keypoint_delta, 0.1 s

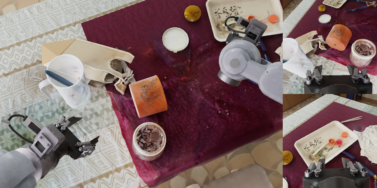R 325 940 519, 33 72 61, 87 2 -49, 46. L -137 855 204, 36 79 49, 71 10 -69, 66. Camera 1065, 0 94 33, 100 0 0

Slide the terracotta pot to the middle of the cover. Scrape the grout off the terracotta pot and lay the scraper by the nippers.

R496505514514500496502500494 L510504513498501492510503491
